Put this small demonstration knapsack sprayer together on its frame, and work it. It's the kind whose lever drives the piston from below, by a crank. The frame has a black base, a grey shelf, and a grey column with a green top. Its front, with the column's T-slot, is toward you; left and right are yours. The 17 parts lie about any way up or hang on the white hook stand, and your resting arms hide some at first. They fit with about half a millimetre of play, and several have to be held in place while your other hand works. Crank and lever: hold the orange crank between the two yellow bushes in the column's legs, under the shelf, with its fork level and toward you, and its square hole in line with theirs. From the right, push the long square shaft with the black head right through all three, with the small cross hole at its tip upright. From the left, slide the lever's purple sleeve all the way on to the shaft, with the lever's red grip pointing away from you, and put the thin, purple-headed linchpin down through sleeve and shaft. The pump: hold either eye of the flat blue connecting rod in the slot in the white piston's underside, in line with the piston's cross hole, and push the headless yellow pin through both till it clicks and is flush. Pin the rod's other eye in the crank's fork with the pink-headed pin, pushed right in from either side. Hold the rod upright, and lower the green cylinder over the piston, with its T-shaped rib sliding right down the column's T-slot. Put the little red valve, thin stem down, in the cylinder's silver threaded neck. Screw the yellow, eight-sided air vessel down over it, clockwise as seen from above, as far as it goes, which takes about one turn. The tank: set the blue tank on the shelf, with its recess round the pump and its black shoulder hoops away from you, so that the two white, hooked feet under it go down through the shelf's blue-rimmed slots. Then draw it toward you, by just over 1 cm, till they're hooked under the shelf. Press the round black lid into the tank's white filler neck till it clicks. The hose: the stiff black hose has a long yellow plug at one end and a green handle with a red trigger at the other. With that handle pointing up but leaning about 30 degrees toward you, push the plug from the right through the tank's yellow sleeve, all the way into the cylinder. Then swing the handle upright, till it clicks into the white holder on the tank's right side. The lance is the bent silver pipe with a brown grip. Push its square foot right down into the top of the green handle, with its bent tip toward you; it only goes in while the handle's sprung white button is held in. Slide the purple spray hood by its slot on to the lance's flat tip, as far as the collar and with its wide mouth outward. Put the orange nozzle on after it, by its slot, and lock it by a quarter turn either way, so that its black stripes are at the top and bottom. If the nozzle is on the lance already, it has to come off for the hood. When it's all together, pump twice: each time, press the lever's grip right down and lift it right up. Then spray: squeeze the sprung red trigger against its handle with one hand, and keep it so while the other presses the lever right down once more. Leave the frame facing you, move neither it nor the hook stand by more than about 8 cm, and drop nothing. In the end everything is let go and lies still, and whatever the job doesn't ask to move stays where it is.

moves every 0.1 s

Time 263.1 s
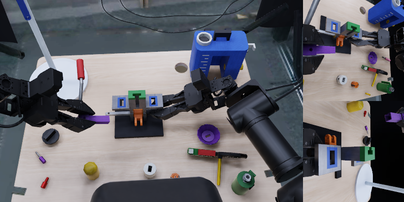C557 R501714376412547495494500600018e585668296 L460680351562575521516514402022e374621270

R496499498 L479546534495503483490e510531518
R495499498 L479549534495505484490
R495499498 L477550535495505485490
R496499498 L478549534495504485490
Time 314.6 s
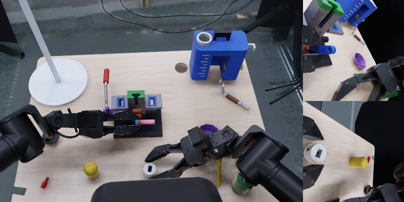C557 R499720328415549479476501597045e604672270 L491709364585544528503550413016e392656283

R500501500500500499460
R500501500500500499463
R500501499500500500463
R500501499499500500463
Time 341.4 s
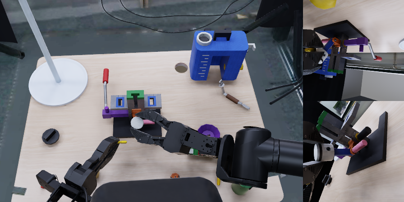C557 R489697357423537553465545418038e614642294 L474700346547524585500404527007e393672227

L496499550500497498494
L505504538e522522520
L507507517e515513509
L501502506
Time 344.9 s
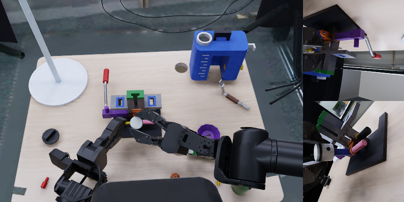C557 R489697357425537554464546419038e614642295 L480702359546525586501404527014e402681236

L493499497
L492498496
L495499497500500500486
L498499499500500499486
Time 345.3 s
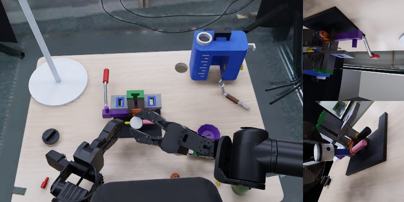C557 R489697357425537554464546419038e614642295 L478701358546525585501404527004e400680235

L499499500500500499492
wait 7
L503500500
L505500500
L507501500
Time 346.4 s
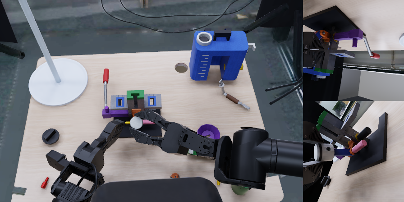C557 R489697357425537555464546419038e614642295 L478701358545524586501404527000e401680235

L509501500
L510501500
L508500501
L507500501
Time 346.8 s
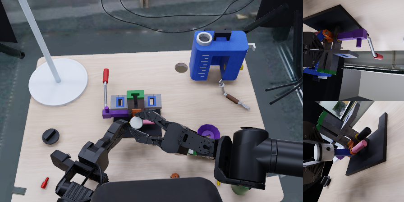C557 R489697357425537555464546419038e614642295 L481701358546524586501404527000e403682235

L508500501
L508501500
L509500500
L508500499
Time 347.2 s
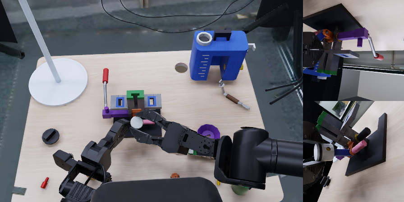C557 R489697358425537555464546419038e614642295 L482701359544524586501404527000e405683236

L500500500500500500500
R498500499
R498500499
hold
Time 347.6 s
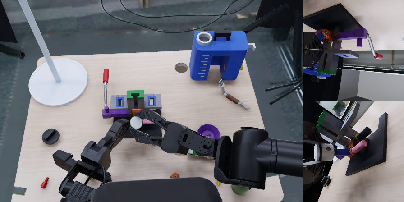C557 R489697357425537555464546419038e614642295 L482701359544524586501404527000e404682236

L502500500
L502500500
L489498493
L475496486500500501500
L476490474504501510532
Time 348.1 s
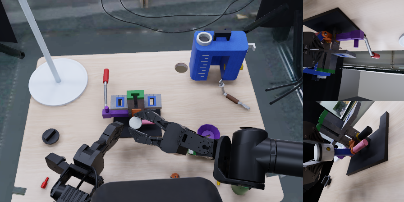C557 R488697357424536554464546419038e613642295 L478701356545524586501404527000e400680233

R502501500 L485483464508502517532
R502500504494500499490 L495483459509504519527
R501498507489500499490 L499485459509504520511
R501493515490501500490 L501490468509503520500e491486483
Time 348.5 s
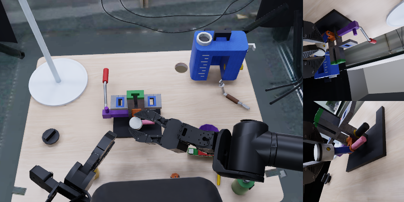C557 R488697358424543549465537414038e613641297 L474692341541524588533406510031e390669226

R501494514490501500490 L503495476508503520500e496491486
R502496513489501499490 L503501487508503521500
R501494514489501499490 L504502495509503521500
R501495514489501500490 L506507503510503521500
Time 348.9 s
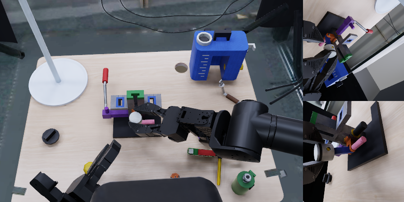C557 R488696361425551541465522409038e610638300 L476691336538524589560420496032e390668224

R501495514489501500490 L506509509510503521500
R501497510494501499490 L507512515510503521500
R501497507 L508512518510503520500
R501500502 L508513519510503521500
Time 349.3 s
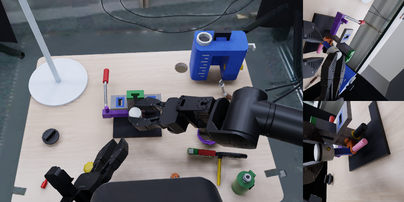C557 R488695364425554538464515408038e608637303 L479696341536523591580443483032e392672228

R502501502 L508513519510503521500
R502501502 L508513519510503521500e512513512
L508513519511503521500e512512512
L507512520511503520500
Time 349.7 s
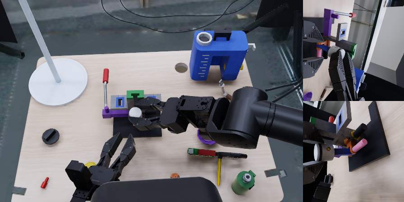C557 R488695364425554538464515408038e608637303 L482701348534520592592473472032e396677234

L508512520510503520500
L509512519510503521500
L508511519511503521500
L505506512506501512500
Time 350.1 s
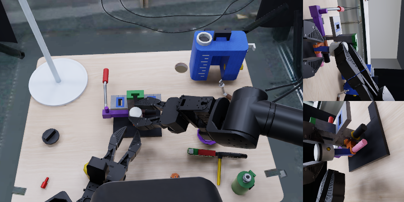C557 R488695364425555538464515408038e608637303 L486706354533517593594504466032e399679240

L501502505502500503500
L501499501
hold
hold
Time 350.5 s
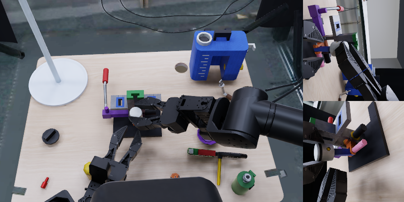C557 R488695364425555538464515408038e608637303 L486707355532516593594505466032e400680241

L500498501
L500498501
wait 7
L503501510
L505503517
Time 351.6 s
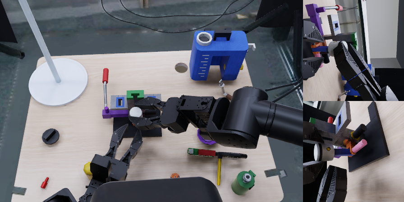C557 R488695364425555538464515408038e608637303 L487706357533516593594506466032e401681242

L503502516501500500500
L502503513
L503502512
L504501510
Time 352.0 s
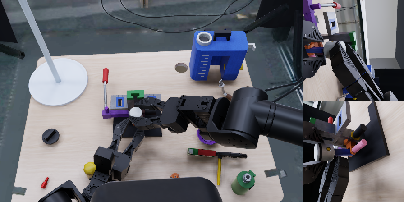C557 R488695364425555538464515408038e608637303 L488707363533515593594506466032e404683246

L503502508
L502503507
L502502507
L502502507
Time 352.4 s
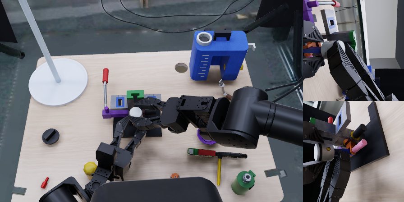C557 R488695364425555538464515408038e608637303 L489707365533515593594506466032e405683247

L503502507
L502502505
L501501502500499501478
L500501500500499501478
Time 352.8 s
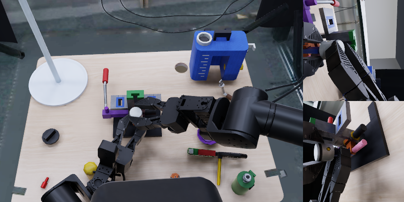C557 R488695364425555538464515408038e608637303 L489708367532515594594507467022e407684249

L500501499500500500483
L500500500500500499494
hold
hold
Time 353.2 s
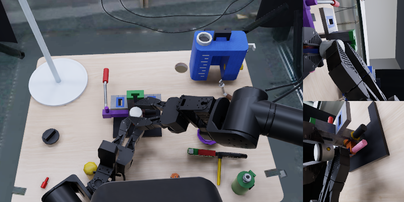C557 R488695364425555538464515408038e608637303 L489708367532515594594507467014e407684249

hold
L500500500500500500506
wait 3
R500500500500500500514
R500500500500500500511
R500500500500500500510
hold
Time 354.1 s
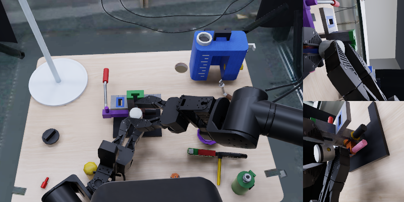C557 R488695364425555538464515408047e609637302 L489708367532515594594506467014e407684249

hold
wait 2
R510492495
R521485489
R524482478500505501522
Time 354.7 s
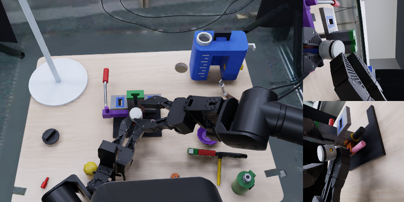C557 R494691362426554540462515409050e613634299 L489708367532515594594507467014e407684249

R521483469500510501522
R514490456499515502517
R509493450499520503507
R511499446498521503500
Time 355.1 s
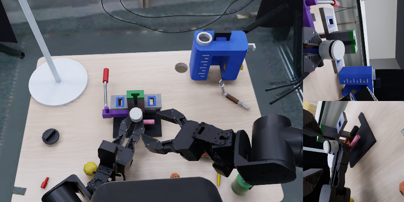C557 R500687349436553556442515420068e621633291 L489708367532515594594507467014e407684249

R517502448499520503500
R529508454498520504500
R537513458497520504500
R546517464497521503500
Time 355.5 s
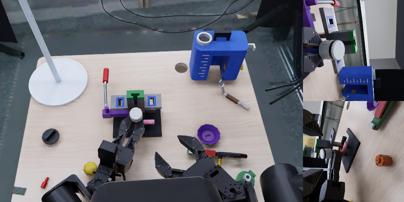C557 R512687334454549574420512442069e627635279 L489708367532515594594507467014e407684249

R548519466497520503500
R550521468496520502500
R550521468496520502500
R550520468497520503500
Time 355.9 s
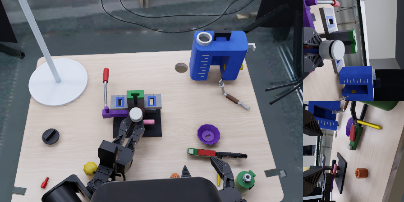C557 R535693322478547585404507472069e632632265 L489708367532515594594507467014e407684249

R551521468496521503500
R552522468496521502500
R550520469497521502500
R551520470497520502500
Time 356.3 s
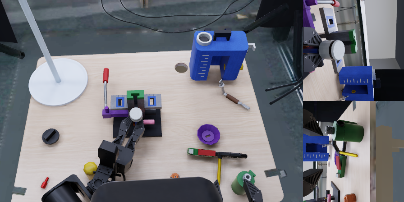C557 R556699312503548588400503502069e633631259 L489708367532515594594507467014e407684249

R549519471497520503500
R530513481498512502500
R507507491499503501500
R499501498
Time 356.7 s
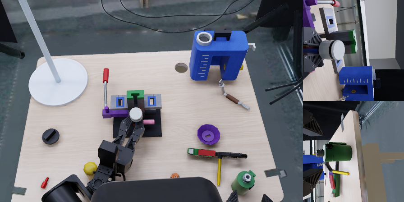C557 R566703306514550586401501516069e633632257 L489708367532515594594507467014e407684249

hold
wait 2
R501508508500497500500
R502514516500494500500
R506512518501495499500
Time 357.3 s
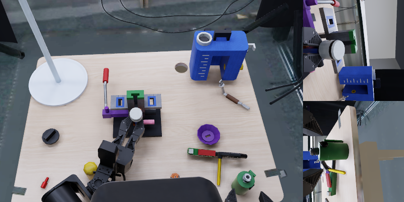C557 R566707309509550586401500511069e634631257 L489708367532515594594507467014e407684249

R505508515501497499500
R503507513501497500500
R502506512
R503505510501499499500
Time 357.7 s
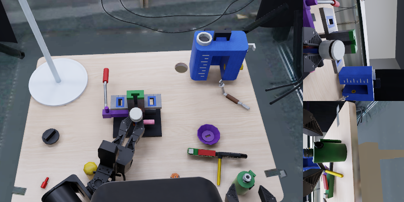C557 R567710314507550586400501507069e634629258 L489708367532515594594507467014e407684249

R501503507
R500502507
R500503507
R499503508
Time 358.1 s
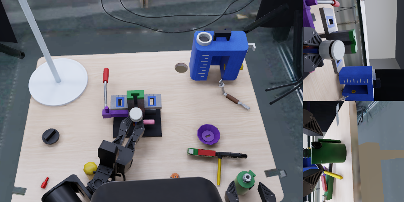C557 R567711316507550587400501507069e634630258 L489708367532515594594507467014e407684249

R499503508
R499501506500499501460
R500500503500499500460
R502499501500500500460
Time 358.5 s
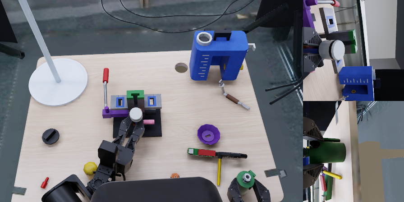C557 R567712318505550586400500506048e634630259 L489708367532515594594507467014e407684249

R501499501500500500460
R500499501500500500460
R499499501500500500460
hold
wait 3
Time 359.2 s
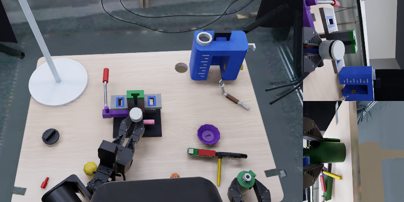C557 R567712318506550586400501506049e634630259 L489708367532515594594507467014e407684249

R500485501 L500501500497500500500
R500470501 L500501501494500500500
R496462503501498500490 L500499502493500500500
R491462505501497500490 L500499502493500500500
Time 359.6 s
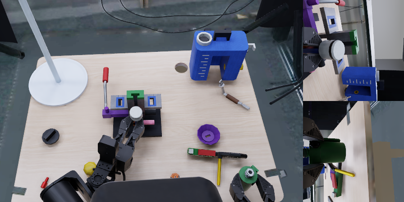C557 R566701318504550586400501504049e635621256 L489708368532522592594503467014e406683250

R493473505 L500499501496500500500
R484481509500494501490 L500499501497501500500
R474485513500489500490 L500500501495501500500
R470480517501488500490 L500500502495500500500
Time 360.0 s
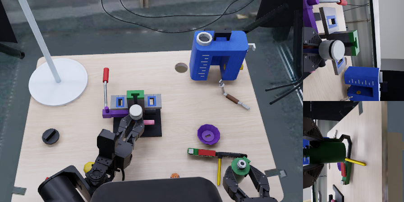C557 R560695321497551586400501496049e636616254 L489708368532527591594501466014e405683251

R481486512501493500490
R481485512501493500490
R474487513500489500490
R468480518502487500490
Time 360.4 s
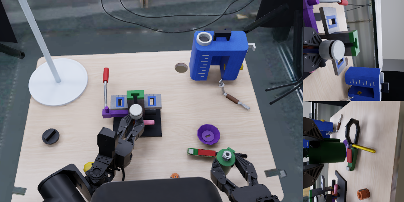C557 R549690326483552584402501480049e636614255 L489708368532529590594501466014e405683251

R481486513502493500490
R479485513502492501490
R473487513500489500490
R468480518501488500490
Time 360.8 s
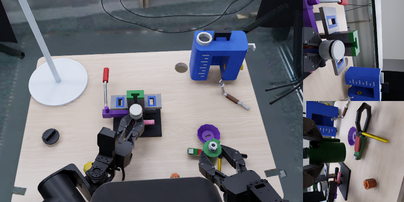C557 R541687329474553581405501469049e635615257 L489708368532529590594501466014e405683251

R478484514502492501490
R478483514503492501490
R474487514500490500490
R468481519501488500490
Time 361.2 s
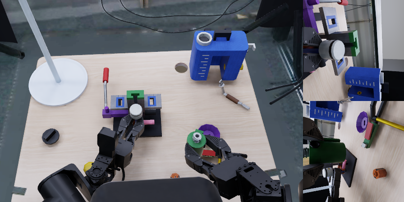C557 R529681334462553575411500454049e634619263 L489708368532529590594501466014e405683251

R480484515502492500490
R480485515502492501490
R474487515501490500490
R469481519502489500490
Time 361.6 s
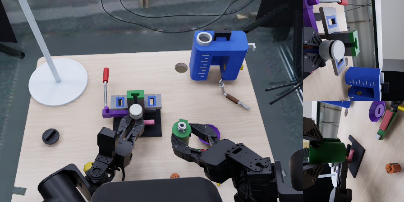C557 R521677339453553571417501444049e632622270 L489708368532529590594501466014e405683251

R479485513501492501490
R480486515501493501490e490515520
R475488517500491500490e485520527
R468485520500490501490
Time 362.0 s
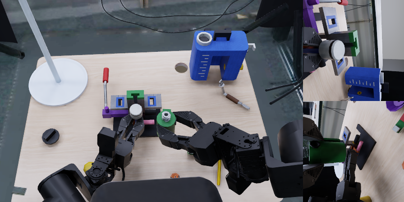C557 R509672345443553563426501432049e627629281 L489708368532529590594501466014e405683251

R480489515501494501490
R481490518501496501490
R478494523500496500490
R473491528500496501490
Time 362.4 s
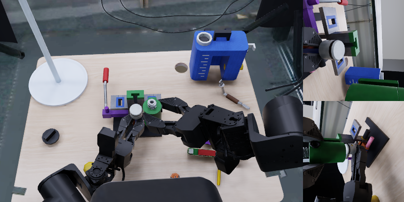C557 R501669352439553559431501427049e620633291 L489708368532529590594501466014e405683251

R483494518
R485497519
R485500521
R484499522
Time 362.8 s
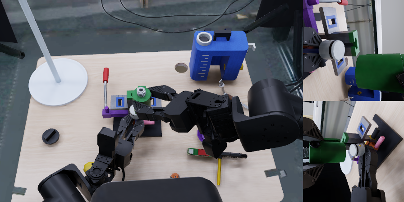C557 R494668360438553558432500427049e613636299 L489708368532529590594501466014e405683251

R487499518
R489500515
R494500508
R497504505
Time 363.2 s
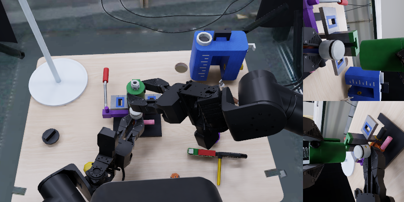C557 R491668365438552558432500427049e609637302 L489708368532529590594501466014e405683251

R497507504
R497509503
R497508502
R498508502
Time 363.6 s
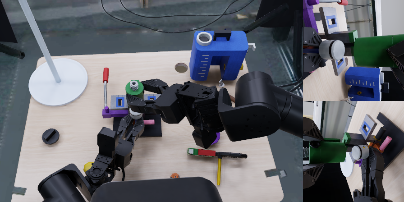C557 R490671366438552558432501427049e608638303 L489708368532529590594501466014e405683251

R498508503
R498507502
R498504501
R499502500
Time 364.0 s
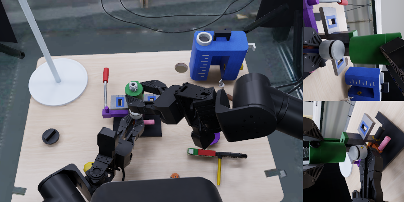C557 R490672367438553558432501427049e607639303 L489708368532529590594501466014e405683251

hold
hold
L500500500498500499500
L500500501496500499500
hold
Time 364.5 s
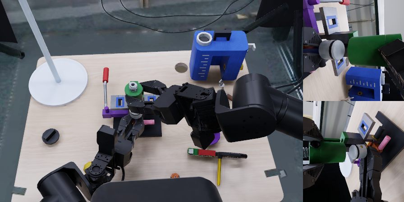C557 R489673367438552558432500427049e607639303 L489708369532532589594499466014e405683252

hold
hold
hold
R500502500501500501490
R501504500502500503490
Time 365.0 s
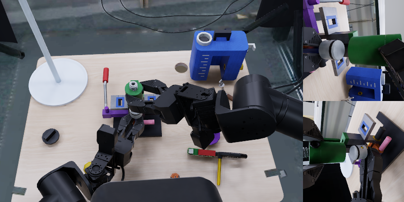C557 R490673368437551559432500427049e608639302 L489708369532532589594499466014e405683252

R501507498
R501508497
R499506498
R500507499
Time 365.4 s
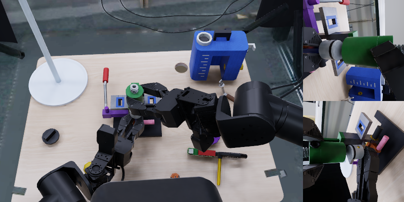C557 R490675367436550559432500427049e609641301 L489708369532532589594499466014e405683252

R500507499
R500508499
R500507500
R500507500
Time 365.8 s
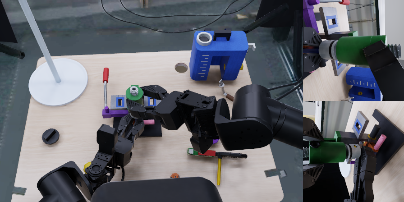C557 R490678367436550559432500426049e609642300 L489708369532532589594499466014e405683252

R500508500
R500507500
R501508500
R501509500
